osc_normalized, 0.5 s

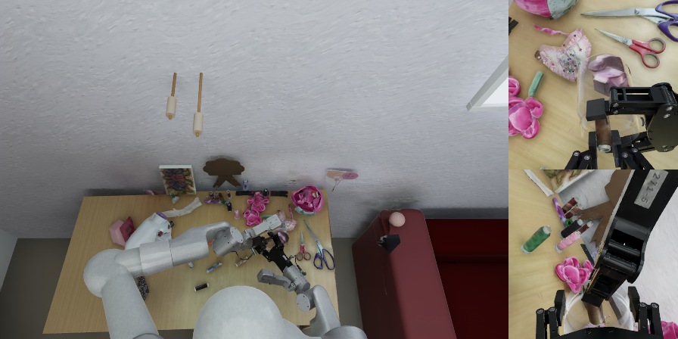R 379 -74 119, 84 51 -19, 45 -43 78, 66. L 379 -57 129, 24 -46 -86, -89 -45 -1, 15. Camera 43 -19 1314, 48 -1 -88, -5 -100 -1

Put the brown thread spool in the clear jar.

[0.000, 0.000, 0.000, 0.000, 0.000, 0.000, -0.26, 0.019, -0.044, -0.037, -0.003, -0.002, 0.005, 0.21]
